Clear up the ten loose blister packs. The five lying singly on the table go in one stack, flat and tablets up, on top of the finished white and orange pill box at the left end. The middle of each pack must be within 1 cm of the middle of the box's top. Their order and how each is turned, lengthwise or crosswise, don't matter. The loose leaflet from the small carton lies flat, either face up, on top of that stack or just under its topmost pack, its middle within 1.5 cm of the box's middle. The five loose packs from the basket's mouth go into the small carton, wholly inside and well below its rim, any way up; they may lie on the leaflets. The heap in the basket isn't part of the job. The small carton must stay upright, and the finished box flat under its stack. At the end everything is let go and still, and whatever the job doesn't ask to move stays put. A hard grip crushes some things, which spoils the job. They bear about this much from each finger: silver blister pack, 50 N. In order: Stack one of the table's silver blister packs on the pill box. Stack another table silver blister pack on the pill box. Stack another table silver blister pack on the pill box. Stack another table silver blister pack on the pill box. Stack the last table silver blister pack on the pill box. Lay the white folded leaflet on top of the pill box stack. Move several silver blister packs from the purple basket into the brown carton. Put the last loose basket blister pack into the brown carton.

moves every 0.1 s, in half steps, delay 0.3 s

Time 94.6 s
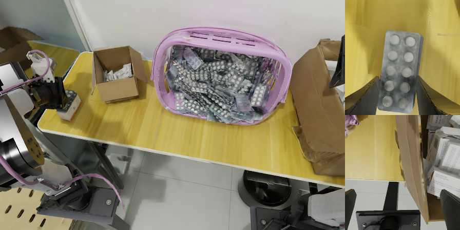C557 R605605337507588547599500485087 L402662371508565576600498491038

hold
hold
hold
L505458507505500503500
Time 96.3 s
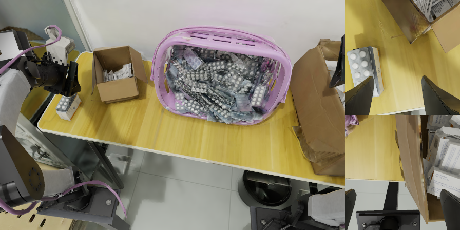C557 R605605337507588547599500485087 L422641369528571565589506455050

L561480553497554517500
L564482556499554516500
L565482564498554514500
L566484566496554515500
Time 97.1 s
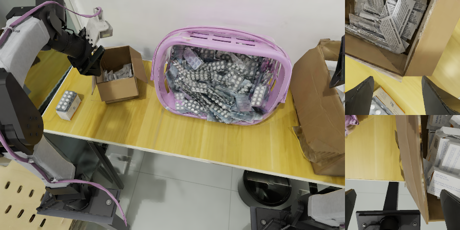C557 R605605337507588547599500485087 L441635384546582535551509414050

L549502563493540509500
L549526563489536506500
L541552550484530503500
L527576526478518500500
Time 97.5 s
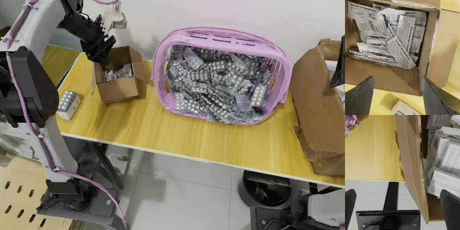C557 R605605337507588547599500485087 L447632392548585524535508406050

L519586515477512496500
L517564505481508495500
L514560502485504494500
L512560500487502494500
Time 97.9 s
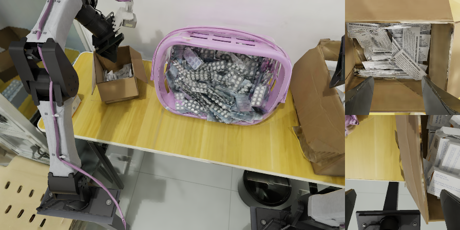C557 R605605337507588547599500485087 L451642399548587508522497403050

L512552496489502496500
L511560492489502496500
L509564492489502498500
L510560488489502498500
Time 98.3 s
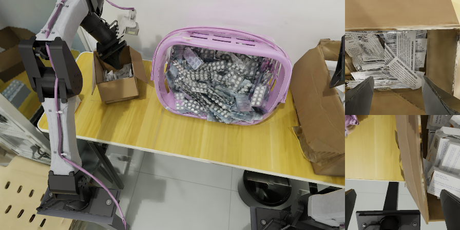C557 R605605337507588547599500485087 L452648398549587502521490403050

L509542490491502497500
L509536490493502497500
L509534492
L507534493
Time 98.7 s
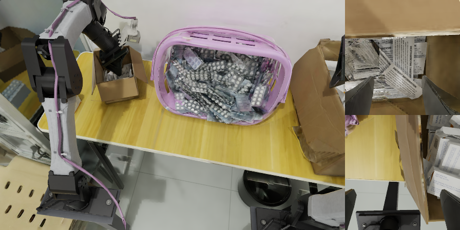C557 R605605337507588547599500485087 L452656397550587499521487403050

L507526493496500499500
L507522495
L507522493
L507520493
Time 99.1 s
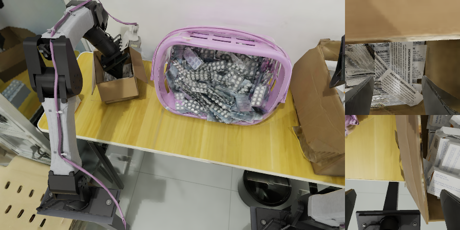C557 R605605337507588547599500485087 L452660397550587497520485403050

L507512493
L508504497
L506500497
L506498497
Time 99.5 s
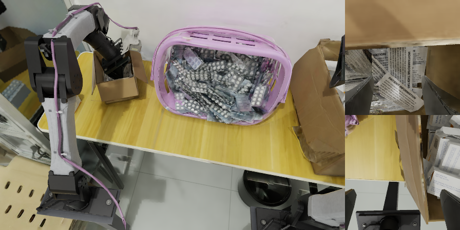C557 R605605337507588547599500485087 L452663396550587496520484403050

L506498499
L508498497
L506498499
L506498497
L506498499
L508498497
L508498499
L506498497
L506498499
L506498499
L506498499
L506498499
L508498499
L506498499
L506498497
L506498497
L506498497
L508496499
L506496499
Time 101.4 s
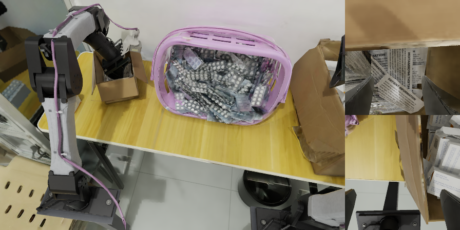C557 R605605337507588547599500485087 L452664396550587496520484403050

L506496499
L506496499
L508502497500500498500
L507508495
L507510493
L507508491
L507506491499500496500
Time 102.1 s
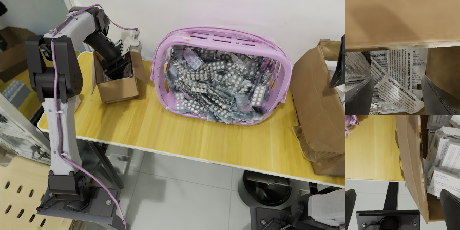C557 R605605337507588547599500485087 L452665396550587496520484403050

L507504493
L505504495
L505504495
L503504495
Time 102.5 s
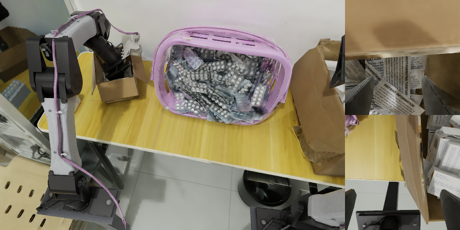C557 R605605337507588547599500485087 L452668394550586495520482404050

L503504495
L504506497
L504508497
L504504497
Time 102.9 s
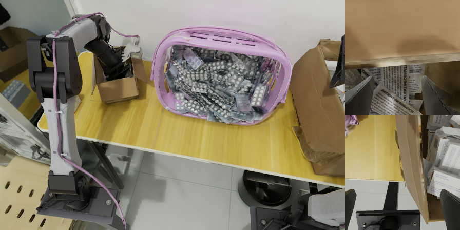C557 R605605337507588547599500485087 L452671394551586495520482404050

L504504497
L504506497500500498500
L504510497
L504512497498500498500
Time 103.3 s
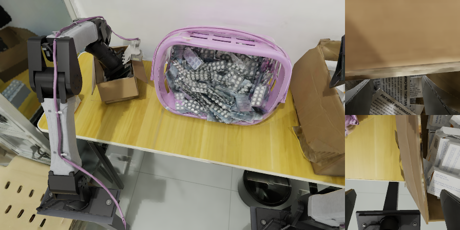C557 R605605337507588547599500485087 L452673394551586495520482404050

L503514495
L503518495
L503522495
L503526493
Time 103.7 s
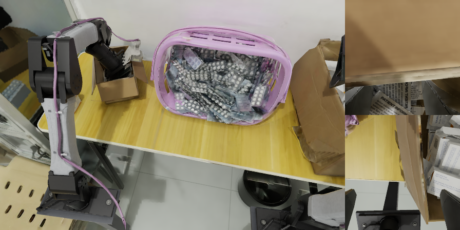C557 R605605337507588547599500485087 L452673394551586495520482404050

L503528493
L503530493
L503530493
L503526493
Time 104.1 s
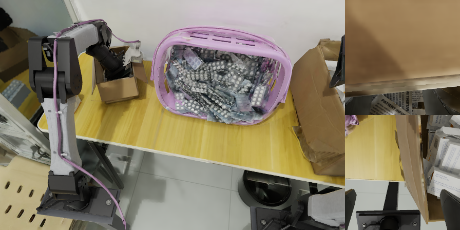C557 R605605337507588547599500485087 L452675394551586496520483403050

L500500500500500500500
hold
hold
hold
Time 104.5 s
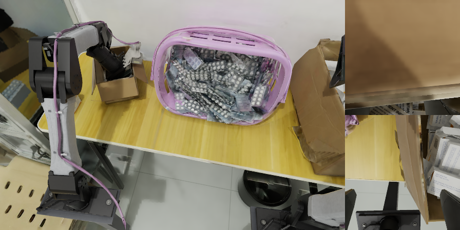C557 R605605337507588547599500485087 L452676394551586496520483403050

hold
L500502500500500500475
L500502500500500500475
L500502498498500500485
L500502498498500500494
L500502498498500500494
L500502498498500500494
